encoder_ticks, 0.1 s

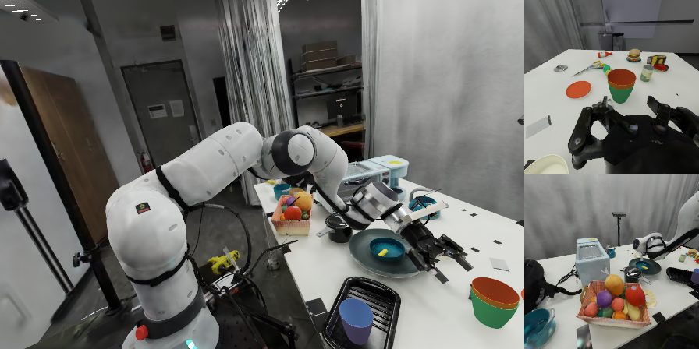R joints 9 71 -18 -68 -50 110 -47, 665 -250 80, -18 -89 -42, -98 19 0, 88. Camera 52 -434 607, 41 86 -31, 86 -48 -17
2150,2853,1844,1278,1483,3301,1508,88

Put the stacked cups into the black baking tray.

2144,2857,1849,1287,1480,3300,1506,88
